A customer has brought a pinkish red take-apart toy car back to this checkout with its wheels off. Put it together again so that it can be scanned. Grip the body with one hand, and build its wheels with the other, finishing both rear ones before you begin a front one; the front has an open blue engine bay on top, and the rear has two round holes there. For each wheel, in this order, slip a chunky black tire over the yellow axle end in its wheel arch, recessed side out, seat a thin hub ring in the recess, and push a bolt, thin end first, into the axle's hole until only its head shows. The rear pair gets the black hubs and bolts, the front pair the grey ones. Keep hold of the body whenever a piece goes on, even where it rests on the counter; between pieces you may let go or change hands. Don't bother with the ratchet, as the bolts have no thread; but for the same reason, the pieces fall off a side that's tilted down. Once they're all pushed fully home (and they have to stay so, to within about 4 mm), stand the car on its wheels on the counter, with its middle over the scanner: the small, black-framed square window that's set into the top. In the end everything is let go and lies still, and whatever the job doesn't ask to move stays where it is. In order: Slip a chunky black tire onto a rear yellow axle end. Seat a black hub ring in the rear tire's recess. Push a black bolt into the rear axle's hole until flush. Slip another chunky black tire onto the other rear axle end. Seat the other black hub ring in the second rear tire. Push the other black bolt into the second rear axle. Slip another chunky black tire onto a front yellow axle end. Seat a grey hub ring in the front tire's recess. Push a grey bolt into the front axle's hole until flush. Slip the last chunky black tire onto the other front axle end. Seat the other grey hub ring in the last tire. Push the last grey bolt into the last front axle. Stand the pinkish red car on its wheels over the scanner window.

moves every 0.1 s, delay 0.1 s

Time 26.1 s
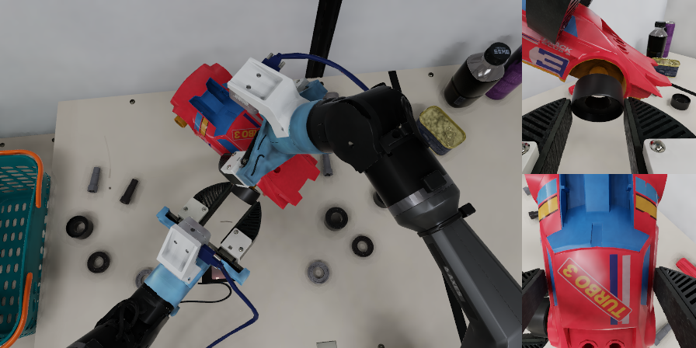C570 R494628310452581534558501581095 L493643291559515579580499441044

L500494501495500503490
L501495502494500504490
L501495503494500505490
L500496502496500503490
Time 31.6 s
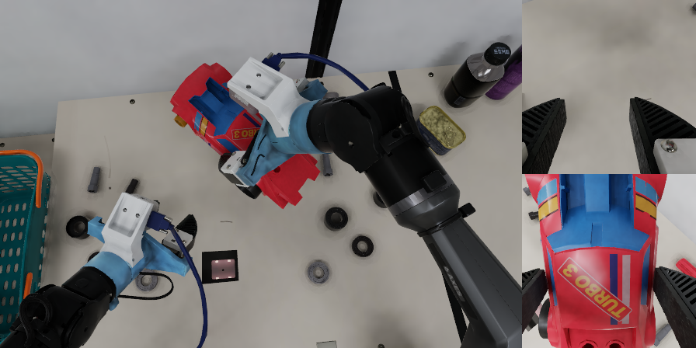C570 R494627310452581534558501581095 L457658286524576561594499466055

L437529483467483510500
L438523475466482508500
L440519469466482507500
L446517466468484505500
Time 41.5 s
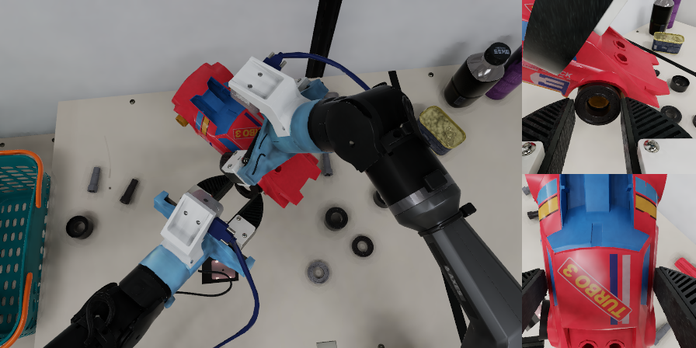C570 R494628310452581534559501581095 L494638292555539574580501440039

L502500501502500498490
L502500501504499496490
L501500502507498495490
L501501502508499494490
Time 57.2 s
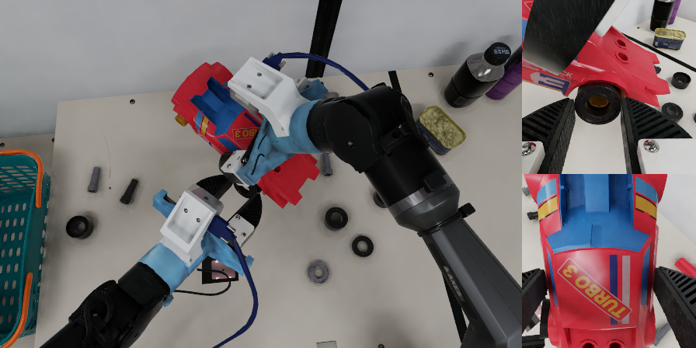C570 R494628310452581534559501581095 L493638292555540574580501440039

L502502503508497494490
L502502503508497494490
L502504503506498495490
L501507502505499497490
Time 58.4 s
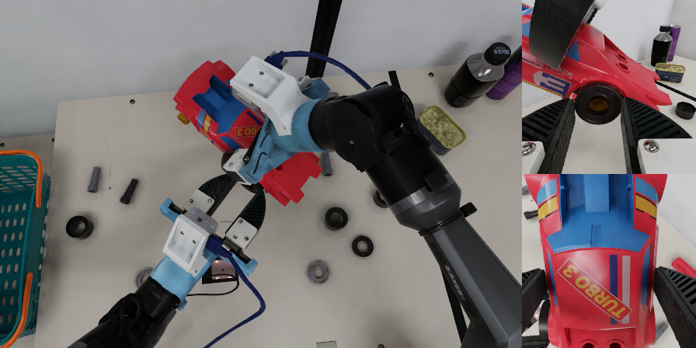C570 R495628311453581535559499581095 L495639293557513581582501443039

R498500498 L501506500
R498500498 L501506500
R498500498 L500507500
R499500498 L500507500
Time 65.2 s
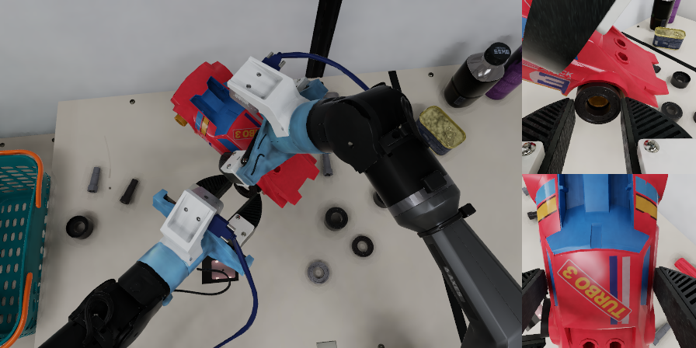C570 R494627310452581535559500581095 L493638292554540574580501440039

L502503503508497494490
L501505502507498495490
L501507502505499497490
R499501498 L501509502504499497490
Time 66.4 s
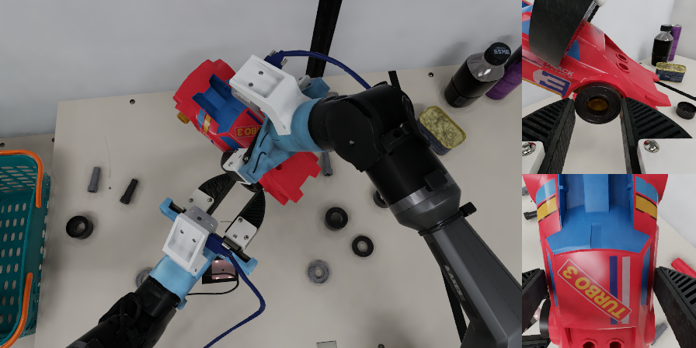C570 R495627311453581536559499581095 L495639294556514582582501443039

R499501497 L500506500
R499500498 L500506500
R499499498 L500506500
R499499498 L500506500
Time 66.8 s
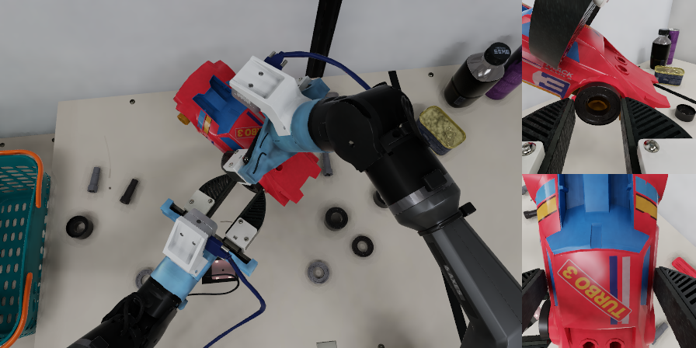C570 R495628311453581535559499581095 L495639294557512581582500443039

R499499498 L500506500
R499499498 L500505500
R499499498 L500505500
R499499498 L500505500
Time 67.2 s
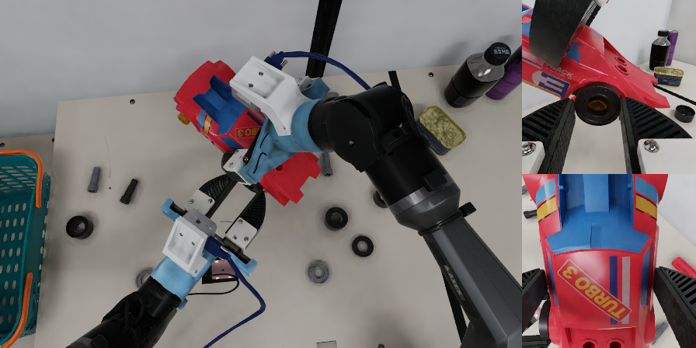C570 R495628311453581535559499581095 L495639294557511581582500442039

R499499498 L500505500
R499499499 L500504500
R499499499 L500503500
R499499499 L500503500
L500503500
L500503500
L500502500
L500502500
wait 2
L497502496
L494502493
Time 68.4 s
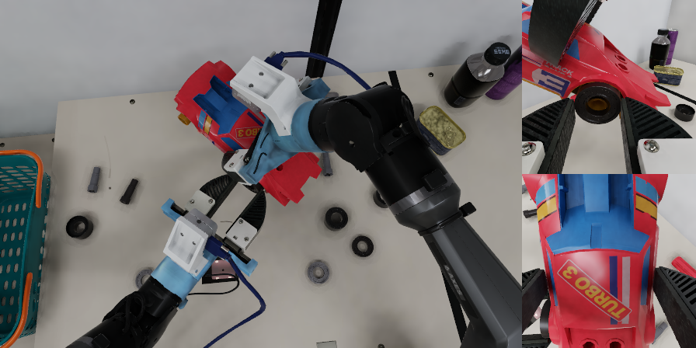C570 R495628311453581535559500581095 L495640294557512581582500442039

L491502492496500503490
R499499501 L489499491494500504490
R501498505 L486497491488500509490
R503498506 L484499491483500513490
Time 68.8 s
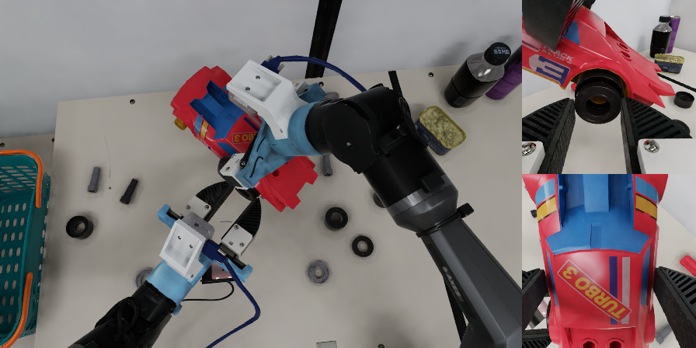C570 R493628308451581532559503581095 L492643291556523579582500442039

R506499508503500499490 L486497492483501513490
R508499509503500498490 L489493494486501511490
R507499508503500498490 L500488499493501505490
R506499507503501499490 L509484503499502501490
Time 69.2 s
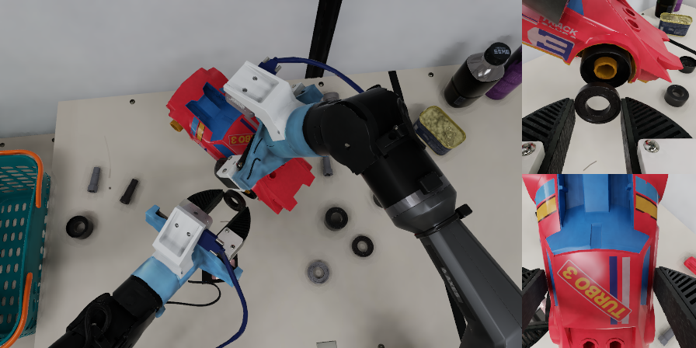C570 R493627309451581532558503581095 L488646288552547571581501441039

R505501505 L510482504502501498490
R503501504 L507484503503501497490
R502502503 L504487501503501498490
R501503501 L503488501503501498490
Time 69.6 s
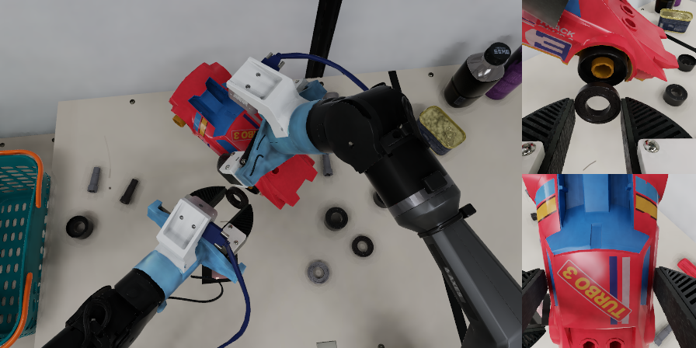C570 R493627310451581534559501581095 L490645289552547571581500441039

R501503500 L503488502503500498490
R500502500 L503488502503500498490
L502489501503500498490
L502491501
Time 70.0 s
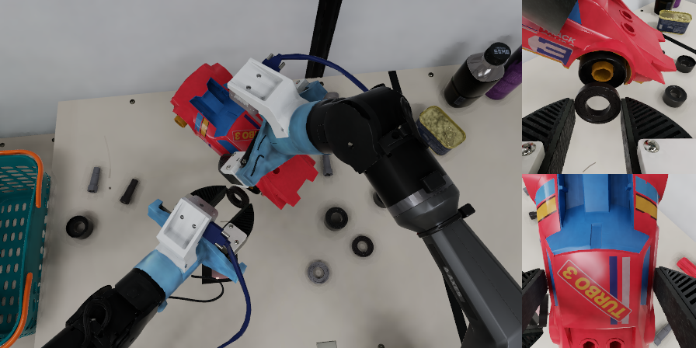C570 R494628310452581534559501581095 L490644289552547571581501441039

L501493500
L501493501
L501494501
L501496501
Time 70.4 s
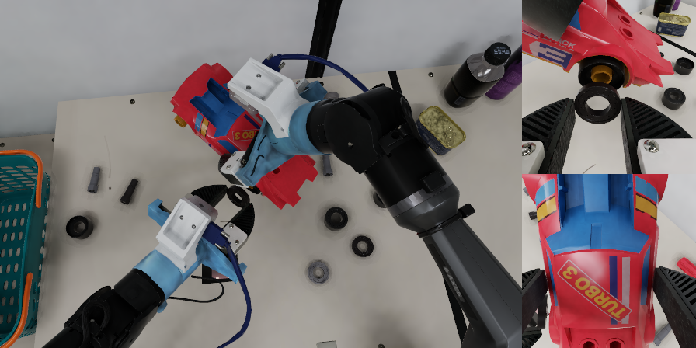C570 R494628310452581534559501581095 L490643289553546572581501441039

L500498500
hold
hold
hold
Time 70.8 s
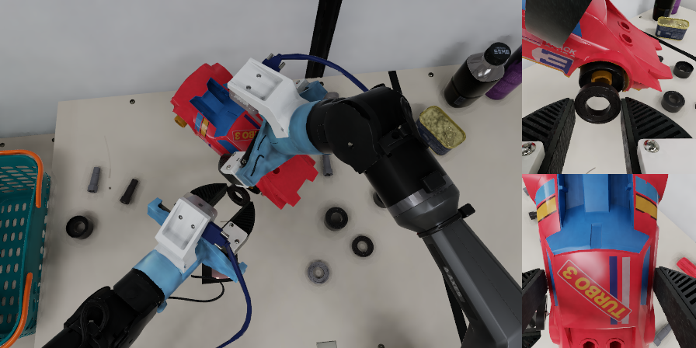C570 R494628310452581534559501581095 L490642289553545572581501441039

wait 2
L502501501499501501490
L503501501
L504501502498501502490
L504504502497501503490
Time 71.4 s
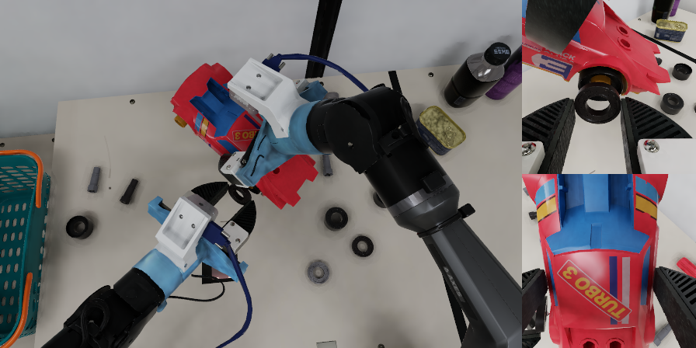C570 R494628310452581534559501581095 L491640290554543572580501440039

L503506502497500503490
L503508502497500502490
L502508503497500502490
L502507503497500502490
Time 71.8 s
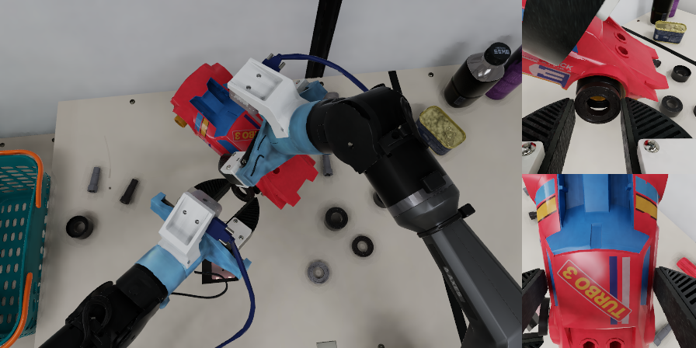C570 R494628310452581534559501581095 L492640291554544572580501440039

L502506503497500502490
L501506502497500502490
L501505502498500502490
L501504501
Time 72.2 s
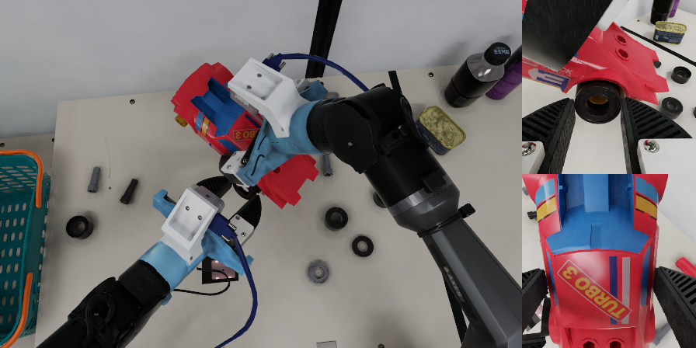C570 R494628310452581534559501581095 L493639291554545572580501440039

L501502502
L501502501498500502490
L501502501499500500490
L501501502501500499490
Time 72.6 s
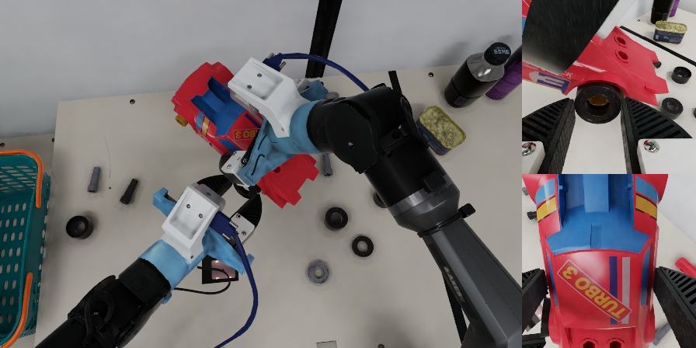C570 R494628310452581534559501581095 L493639292553545571580501440039

L502502502504499497490
L502502503506499495490
L502503503507498495490
L502504503507497494490
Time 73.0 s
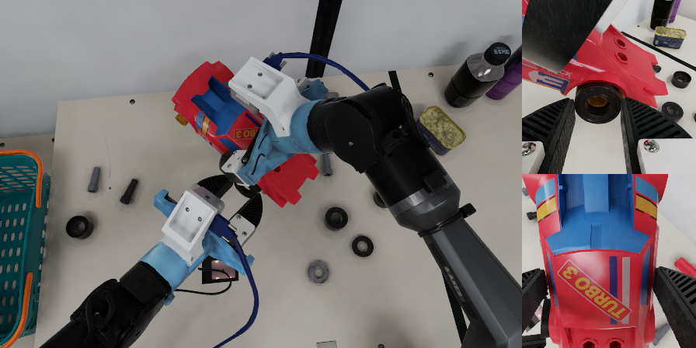C570 R494628311452581535559500581095 L494639292554540574580501440039

L501506502506498496490
L501508502504499497490
L501510502503500497490
R499501498 L501512502503500497490
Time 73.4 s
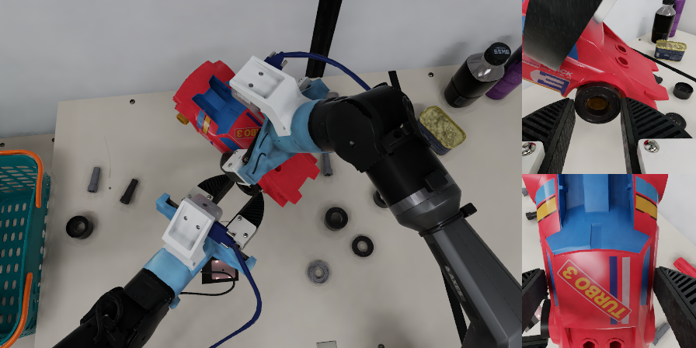C570 R495627311452581535559500581095 L494639293555531577581501442039

R499501498 L501512501504500496490
R499501498 L500512501505500496490
R498501497 L500510501505500496490
R499501497 L501509501505500496490
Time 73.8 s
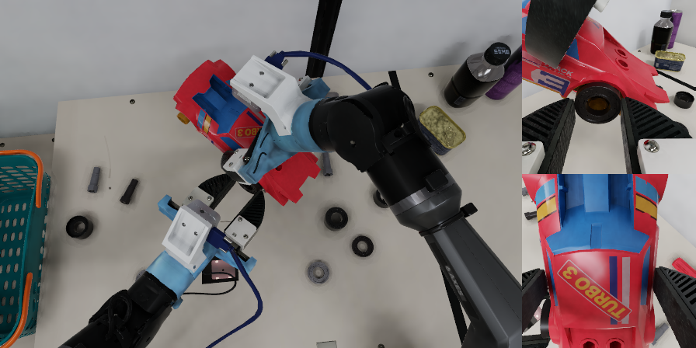C570 R495627311452581535559500581095 L495639293556522580581501442039

R499501497 L501508501504500496490
R499501497 L501507501503500496490
R499501498 L501508501
R499501497 L501508500
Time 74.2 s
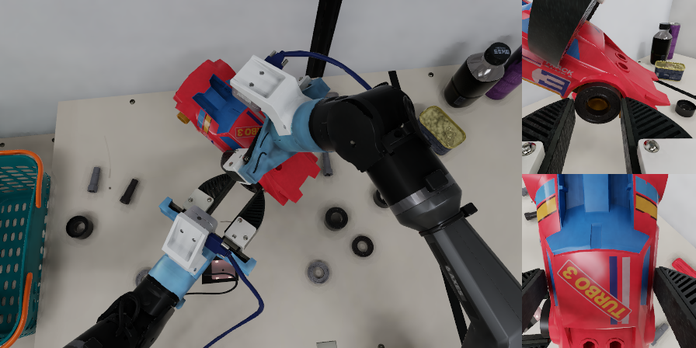C570 R495627311452580535559500581095 L495639294557515581582501442039

R499501498 L500508500
R499501498 L500508500
R499501498 L500508500
R499501498 L500507500
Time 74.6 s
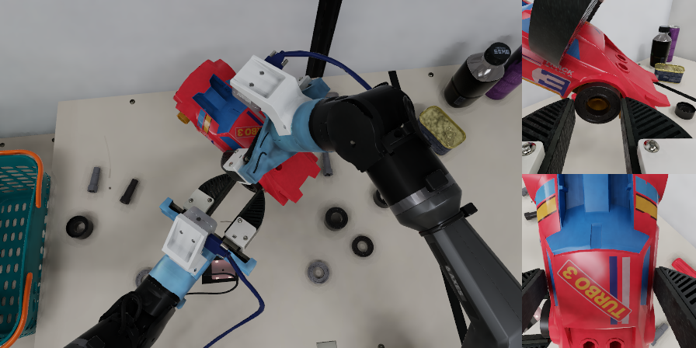C570 R495628311453581535559500581095 L495639294557514581582500442039

R499500498 L500506500
R499500498 L500505499
R498499498 L500505500
R498499498 L500505500
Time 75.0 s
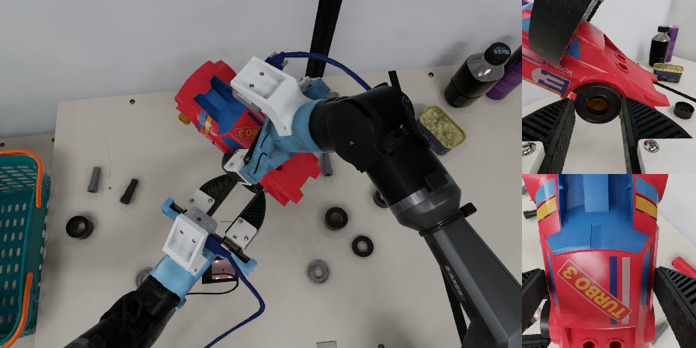C570 R495628311453581535559499581095 L495640294558514581581500442039

R498499499 L500504500
R498499499 L500503500
R498499499 L500502500
R498499499 L500502500
R499499499
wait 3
L497501497
L494502494
L491502492496500503490
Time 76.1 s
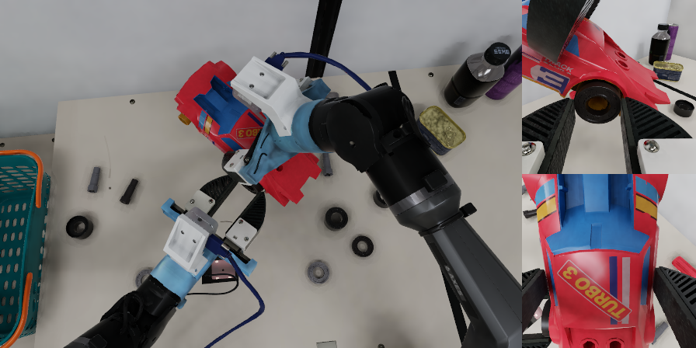C570 R495628311453581535559500580094 L495641293557516580581500442039

L488500491494500505490
R502499504 L486497491488500509490
R504499506 L485498491484500513490
R507499508503500498490 L487496492484500513490
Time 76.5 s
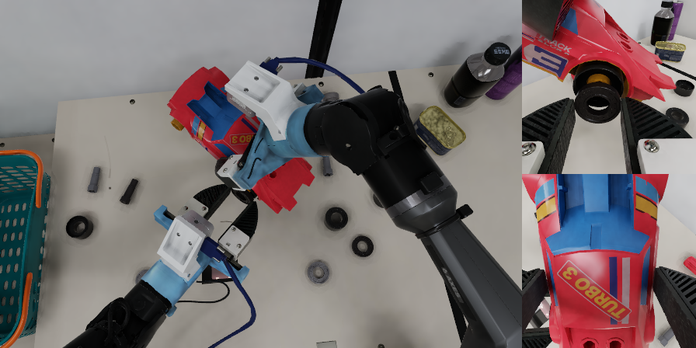C570 R492628308450581531559505581095 L491646289555534576581500442039

R509499510504500497490 L489492494487500510490
R508500509503500497490 L499487500493501505490
R507501507503500498490 L509483505499502501490
R506502506 L510481506502501498490
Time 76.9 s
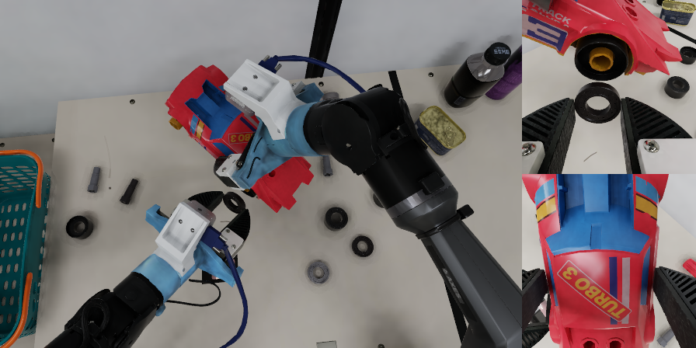C570 R493627309451581533558503581095 L489646288551551570581501441039

R504503504 L507483504503501497490
R502502502 L504487502503500498490
R500502501 L503488501503500497490
R500502501 L503487502503500498490
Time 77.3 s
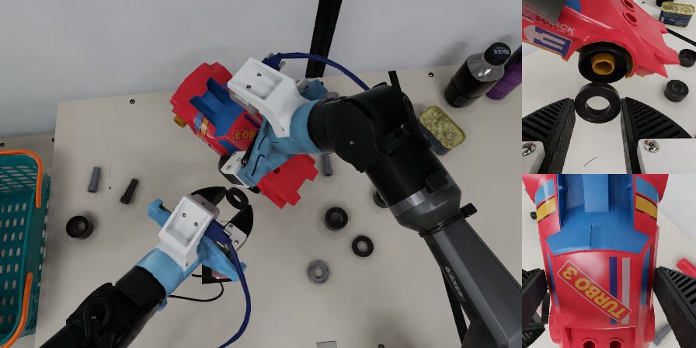C570 R494627310451581534558501581095 L489645289551550570581501441039

L504487502503500497490
L503488501503500498490
L502490501502500498490
L501491501
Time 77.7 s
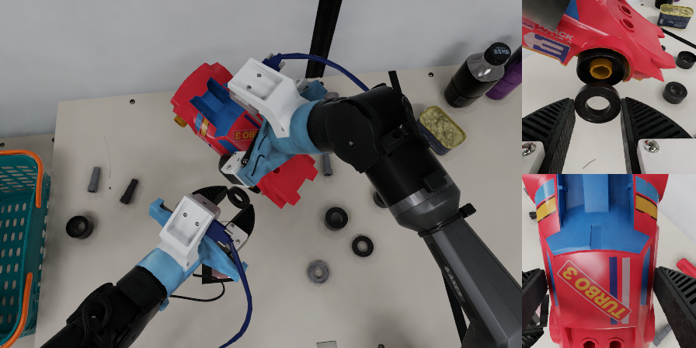C570 R494628310452581534558501581095 L490644289551550570580501441039

L501493501
L500496501
L500498500
hold
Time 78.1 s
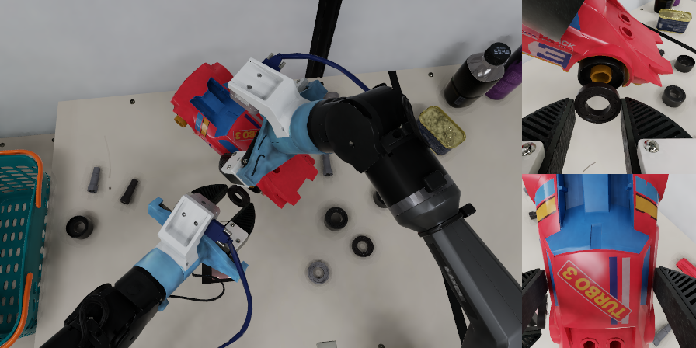C570 R494628310452581534558501581095 L490643289552548571581501441039

hold
hold
hold
hold
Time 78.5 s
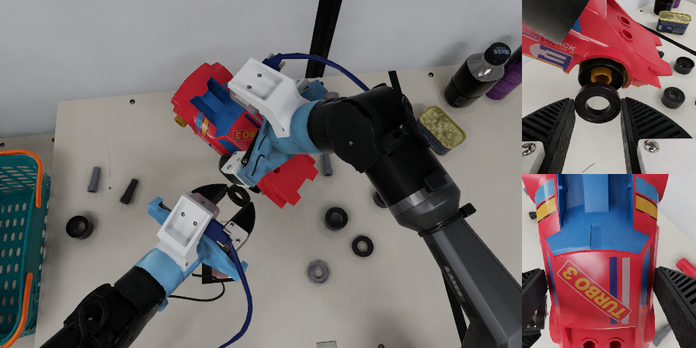C570 R494628310452581534558501581095 L490642289552548571581501441039

L501500501
L502500502
L503499502
L504500503500501501490
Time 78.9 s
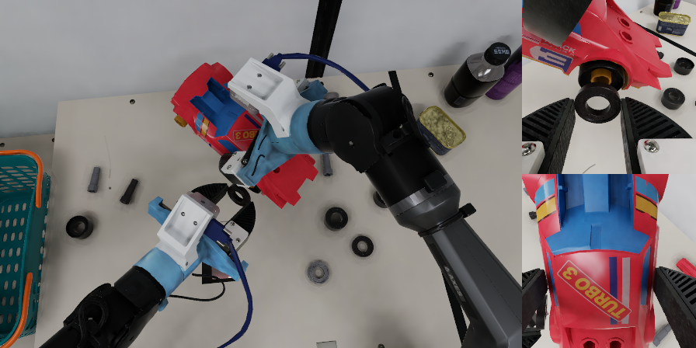C570 R494628310452581534558501581095 L491642290552547571581500441039

L504501503
L504503502
L504505502
L503506502498501502490
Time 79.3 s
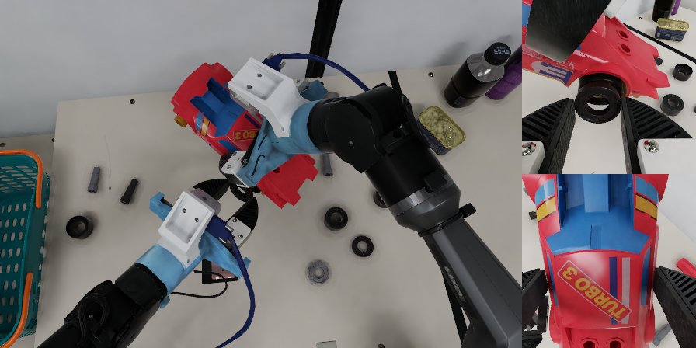C570 R494628310452581534558501581095 L492639291553546572580501440039

L503507502498501502490
L502507502497500502490
L502508502497500502490
L502507502497500502490
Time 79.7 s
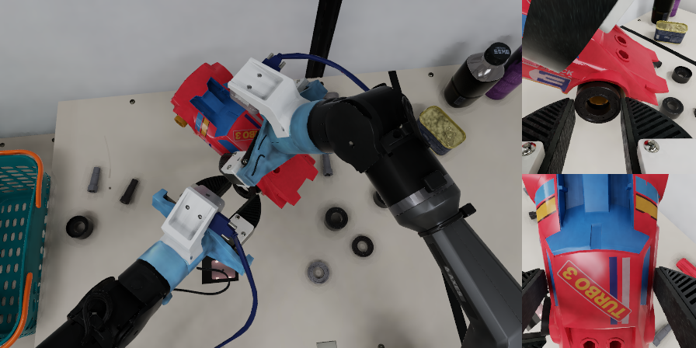C570 R494628310452581534558501581095 L493639292553545572580501440039

L501506501497500502490
L501505501497500502490
R499500498 L501504501497500502490
R499500498 L501502501
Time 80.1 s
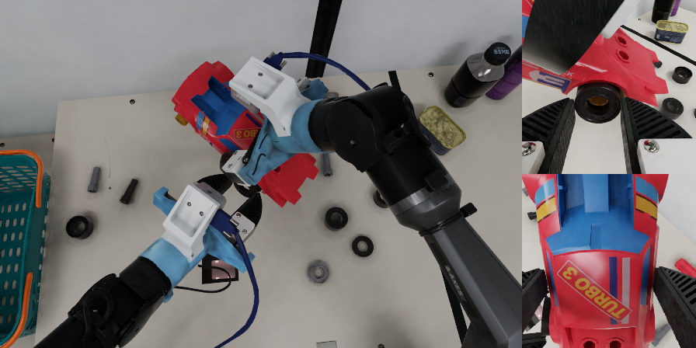C570 R494627311452580534559501581095 L493639292553547571580501440039

R499501498 L501501501500500500490
L501501502502500499490
L502501502504500497490
L502501502506500495490
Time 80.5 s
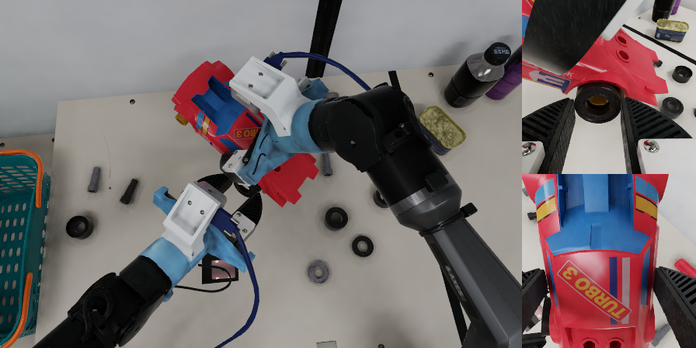C570 R494627311452580535559501581095 L493638292553546571580501440039

L502502503508499494490
L502503503508498494490
L502505503507498496490
L502507503505498497490
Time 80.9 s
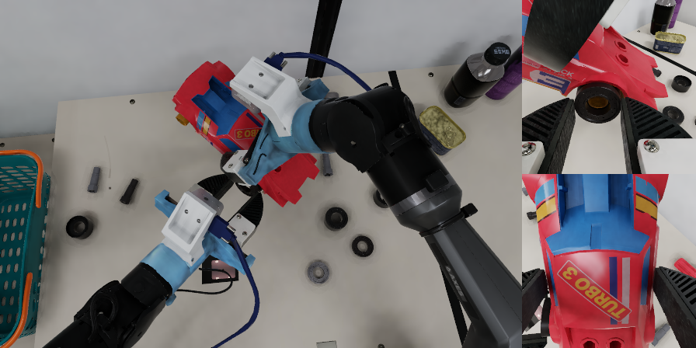C570 R494628311452581535559500581095 L494639293555537575581500441039

L501509503504499497490
R498499499 L501510502504500497490
R498499498 L500510502505500496490
R498499498 L500510502506500496490
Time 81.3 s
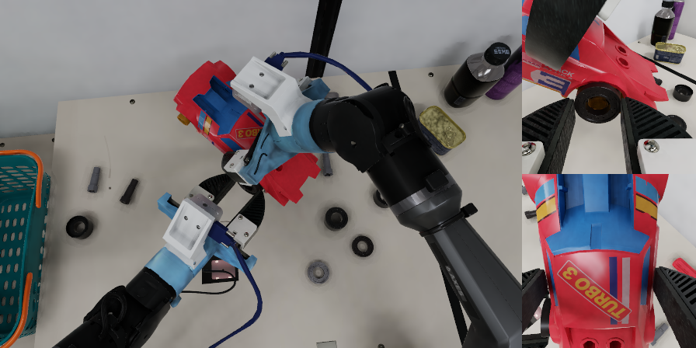C570 R495628311452581535559499581095 L495639293556529578581500441039

R498499498 L500508502506500496490
R498499498 L500507502506500496490
R498499498 L500506502505500497490
R498499498 L501506502504500497490
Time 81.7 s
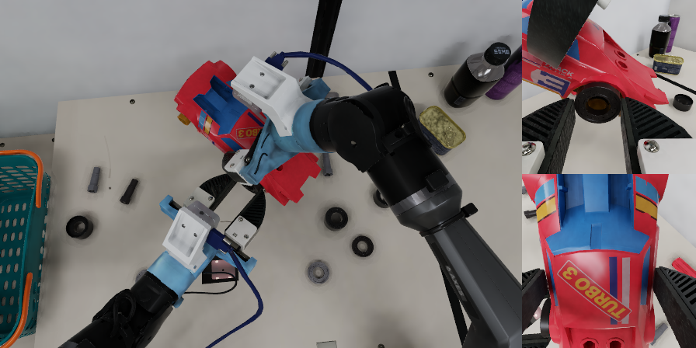C570 R495628311452581535559499581095 L495639294558519579581500441039

R498499498 L500506501
R498500498 L500506501
R498500498 L499506501
R498499498 L500506501
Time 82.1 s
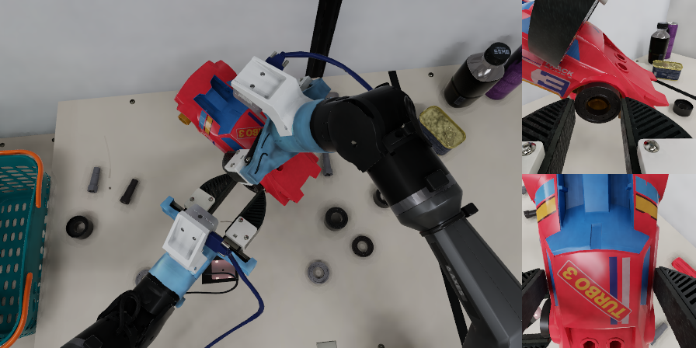C570 R495628311452581535559499581095 L495639294558516580581500441039

R498499498 L500506501
R498500498 L500506501
R498500498 L499506501
R498500498 L499505501
